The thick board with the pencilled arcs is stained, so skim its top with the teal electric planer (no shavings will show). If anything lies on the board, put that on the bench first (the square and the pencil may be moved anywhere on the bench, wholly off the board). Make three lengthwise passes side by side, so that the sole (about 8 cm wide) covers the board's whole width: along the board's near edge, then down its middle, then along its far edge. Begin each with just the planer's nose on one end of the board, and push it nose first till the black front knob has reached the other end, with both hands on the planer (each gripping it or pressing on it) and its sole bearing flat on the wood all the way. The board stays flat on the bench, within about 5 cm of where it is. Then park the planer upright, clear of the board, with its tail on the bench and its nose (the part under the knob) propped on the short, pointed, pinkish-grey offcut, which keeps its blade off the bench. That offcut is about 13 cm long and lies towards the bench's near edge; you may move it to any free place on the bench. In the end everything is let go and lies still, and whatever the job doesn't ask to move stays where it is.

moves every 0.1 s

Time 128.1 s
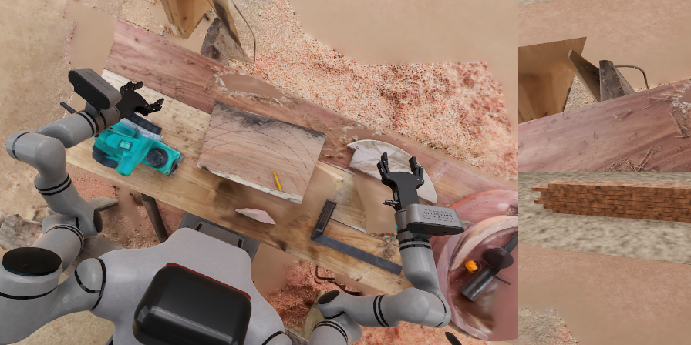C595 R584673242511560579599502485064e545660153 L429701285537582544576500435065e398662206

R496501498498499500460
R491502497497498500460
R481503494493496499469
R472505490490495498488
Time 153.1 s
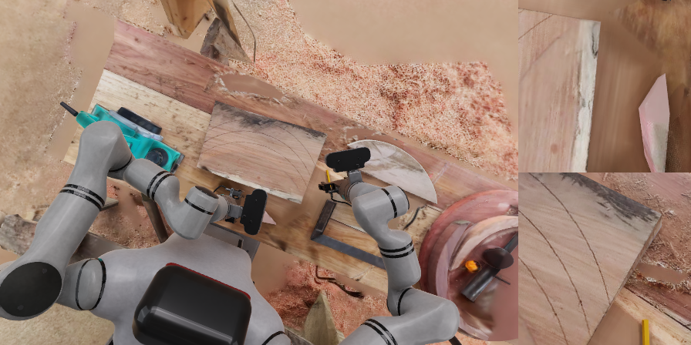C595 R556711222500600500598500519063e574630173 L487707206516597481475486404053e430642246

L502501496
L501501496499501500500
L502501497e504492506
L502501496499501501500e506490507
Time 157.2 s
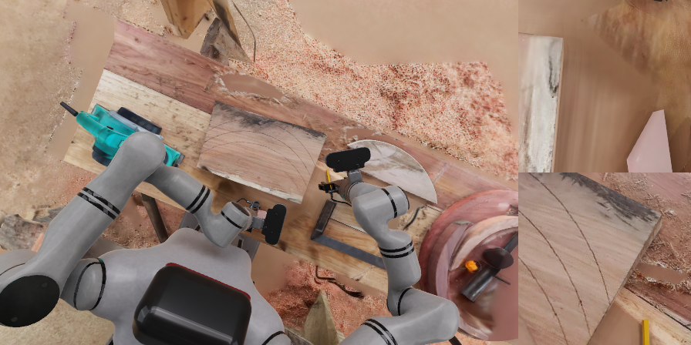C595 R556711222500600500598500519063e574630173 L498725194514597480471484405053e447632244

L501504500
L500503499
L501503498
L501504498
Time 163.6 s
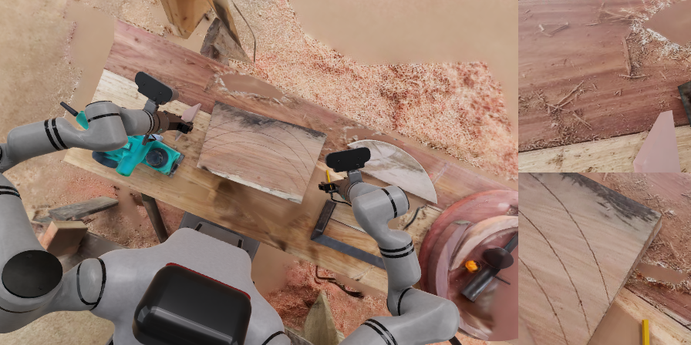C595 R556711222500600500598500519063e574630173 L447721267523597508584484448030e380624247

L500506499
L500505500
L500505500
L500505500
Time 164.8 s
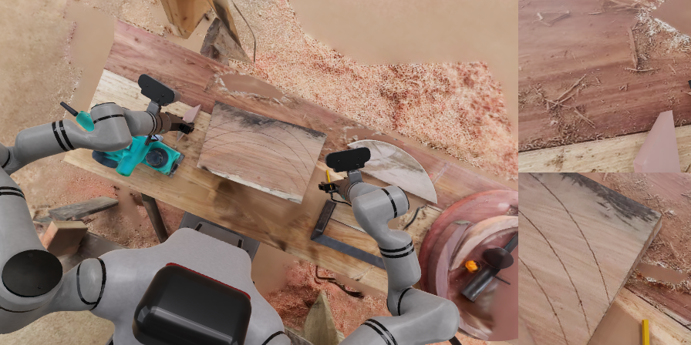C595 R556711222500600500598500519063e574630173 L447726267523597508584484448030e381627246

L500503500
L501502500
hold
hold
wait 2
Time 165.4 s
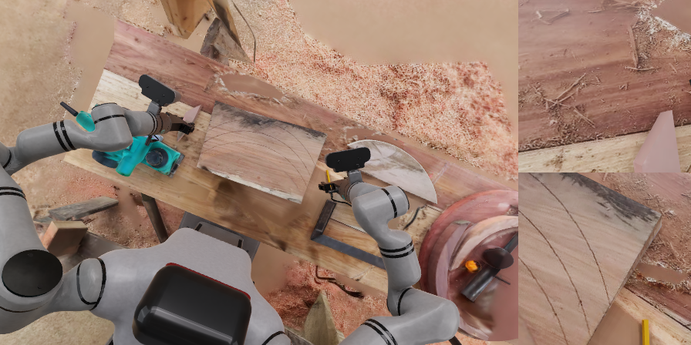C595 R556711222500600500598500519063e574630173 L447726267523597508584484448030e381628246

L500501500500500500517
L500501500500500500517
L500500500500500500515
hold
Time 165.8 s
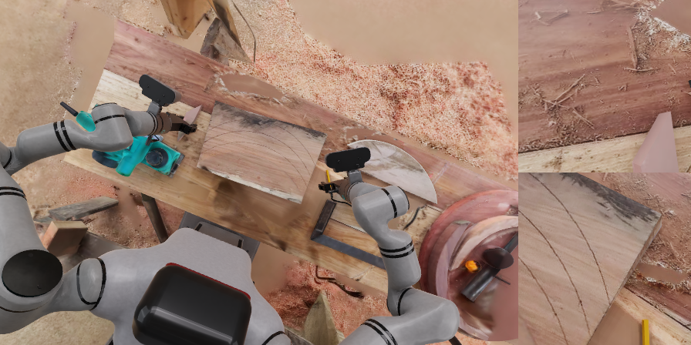C595 R556711222500600500598500519063e574630173 L447726267523597508584484448045e381628246

hold
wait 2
L498496499
L497492499
L497488500500500500519
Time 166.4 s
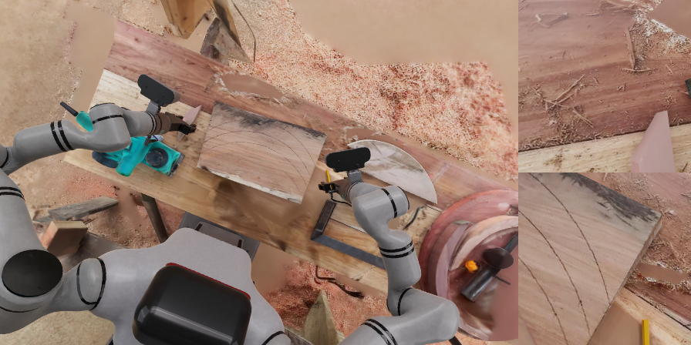C595 R556711222500600500598500519063e574630173 L447724267523597508584484447048e380626246

L497486500500500500519
L497485500500500500513
L497485500
L497490500
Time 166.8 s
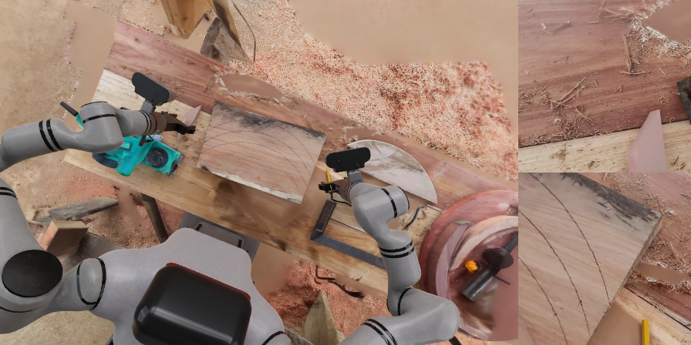C595 R556711222500600500598500519063e574630173 L446719267523597508583484447063e379623246

L499489501
L500487501
L502485503
L501485502
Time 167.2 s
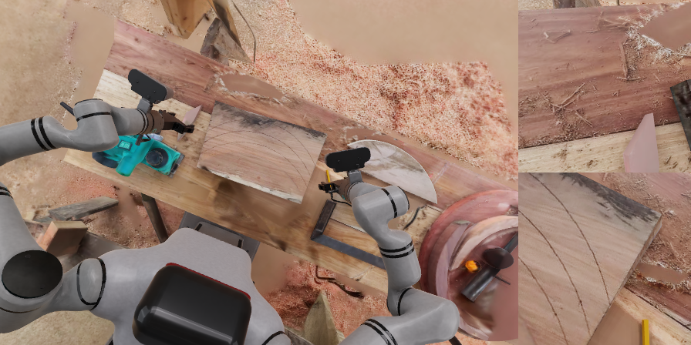C595 R556711222500600500598500519063e574630173 L446714267523597508584484447063e378620247

L501485502
L501485502
L501487502
L501487502
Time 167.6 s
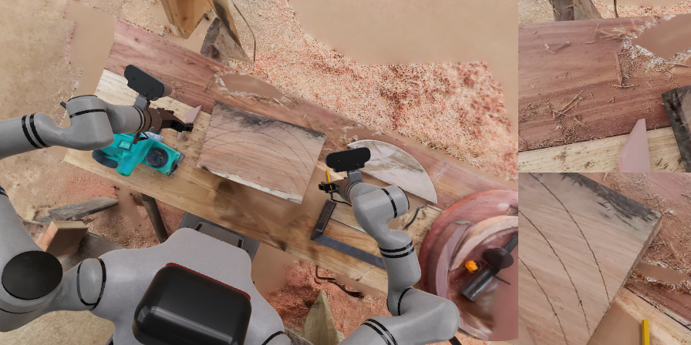C595 R556711222500600500598500519063e574630173 L447708268523597508583484447063e378616248

L501486502
L501485503
L501485502
L501485502
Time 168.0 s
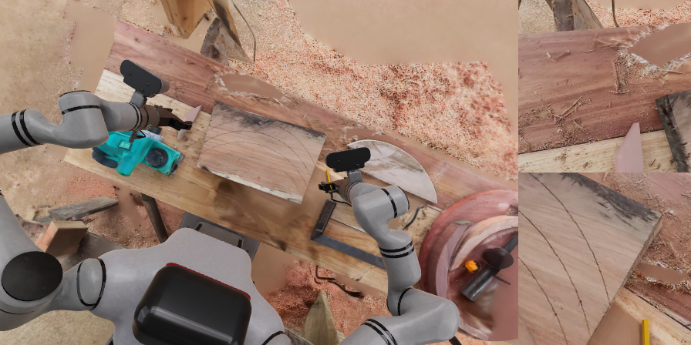C595 R556711222500600500598500519063e574630173 L447702269523597508584484447063e378613249

L502485502
L501488502
L501488502
L501486502
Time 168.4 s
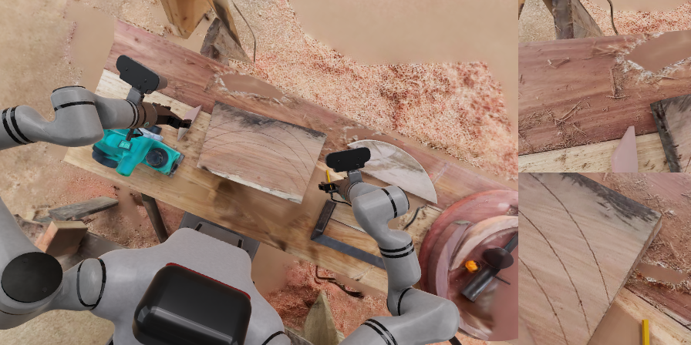C595 R556711222500600500598500519063e574630173 L448697270523597508584484447063e378609250

L502484502
L501485502
L501490501
L501491501
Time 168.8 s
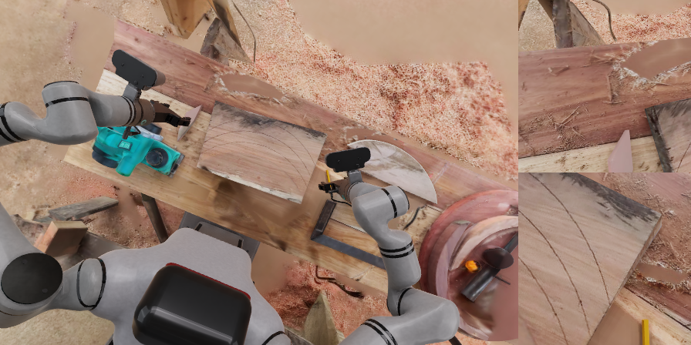C595 R556711222500600500598500519063e574630173 L448692270523597508584484447063e379606251

L501490501
L500493501
L499498500
hold
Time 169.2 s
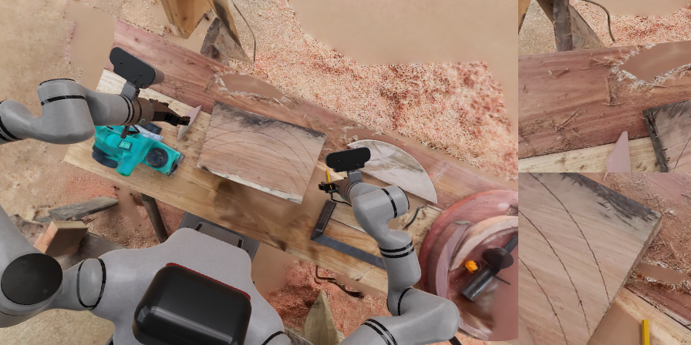C595 R556711222500600500598500519063e574630173 L449690271523597508584484447063e379605251

hold
L499500500e499500500
L498499501501501500500e499500499
L496499504501502501500e499501499
L494499507501503501500e499501499
L493499508502504502500e498501499
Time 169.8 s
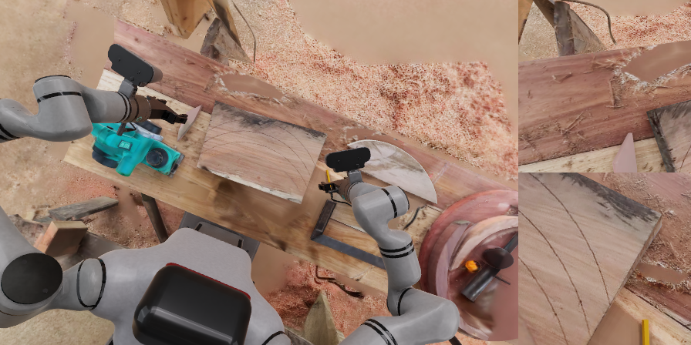C595 R556711222500600500598500519063e574630173 L447690273522597508581486444063e378605251

L491499508502505502500e498502498
L489498511503506502500e497502497
L486498512502507503500e496503497
L484498513502508503500e496503497
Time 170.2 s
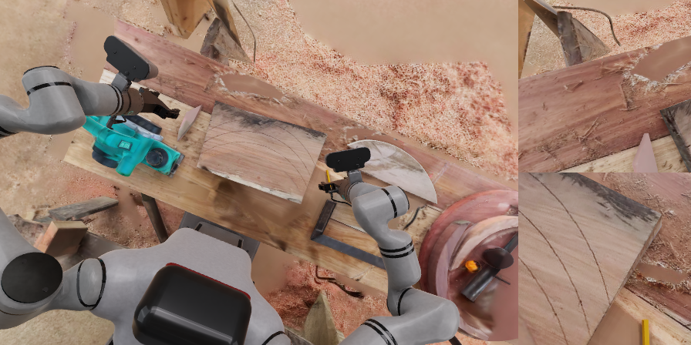C595 R556711222500600500598500519063e574630173 L442689277520598510575492435063e377606250

L483498512502508503500e496503496
L481498510502509504500e495503496
L479497511502510504500e495503496
L478497511501510504500e495504495
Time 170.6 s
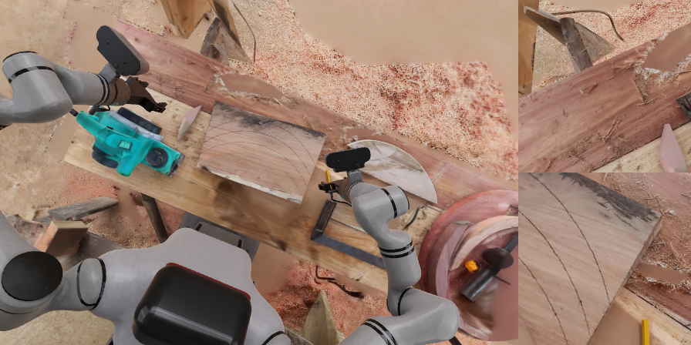C595 R556711222500600500598500519063e574630173 L434687282516598511565498424063e375607248

L476497510501510504500e495504495
L476497508500511503500e494504494
L474497506500512503500e494503494
L474497504499512503500e494503494
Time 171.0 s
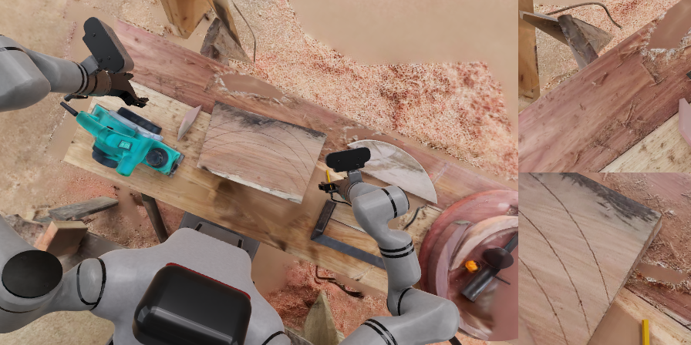C595 R556711222500600500598500519063e574630173 L425686285513599509549501413063e373608246

L473496503499512503500e495503494
L473496502499513503500e494504494
L473497499498513502500e494504494
L473497497498513502500e494503493
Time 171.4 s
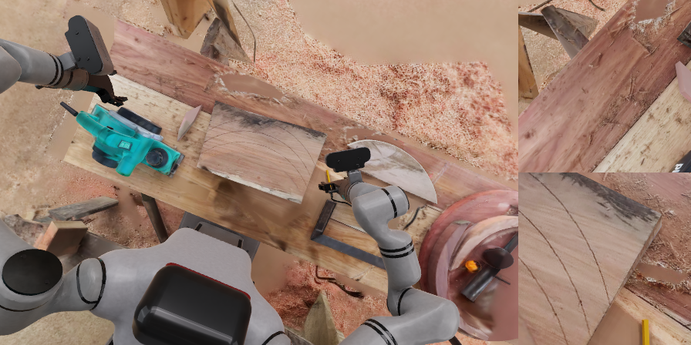C595 R556711222500600500598500519063e574630173 L414684286511599505530502405063e370610243

L474497495497513501500e494503493
L474496494497514500500e494503493
L475496492497514499500e494503493
L477496490497513499500e494503493
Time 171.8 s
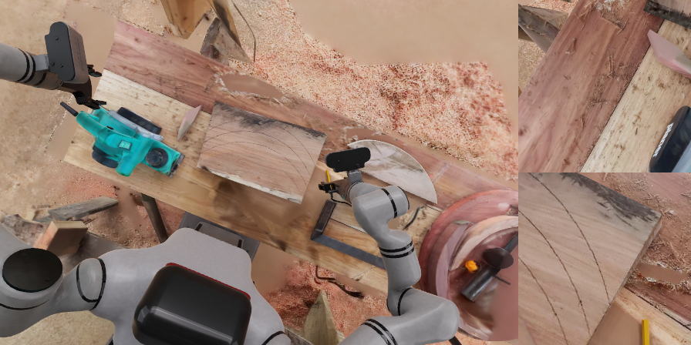C595 R556711222500600500598500519063e574630173 L403682284511599499508499400063e368611240

L478496489497513498500e495503493
L480496488497513497500e495503493
L481497487497513496500e495503493
L483496487497513496500e495502494
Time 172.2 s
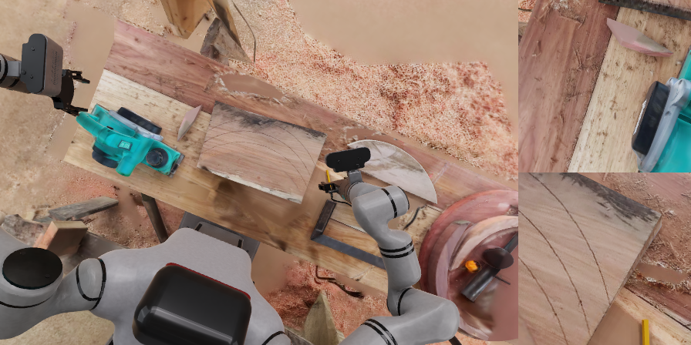C595 R556711222500600500598500519063e574630173 L395679280515599493487495401063e366612238

L485496486497512496500e496502494
L487496486498512495500e496502493
L488496486498511495500e495502493
L489496486499510495500e496502494
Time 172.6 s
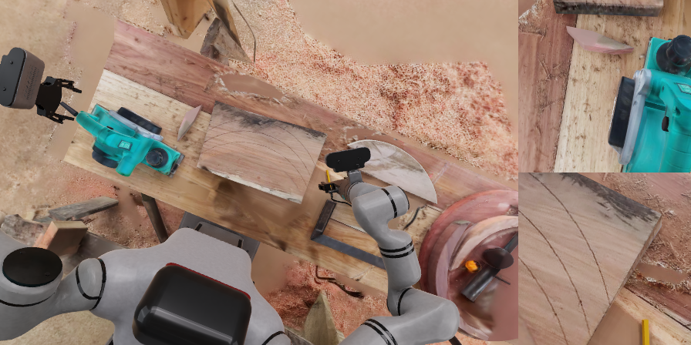C595 R556711222500600500598500519063e574630173 L390677274520597488468495405063e364612235

L490495488499510494500e496502494
L491496488499509494500e497501495
L493496489500508495500e497501495
L494497490500507496500e497501495
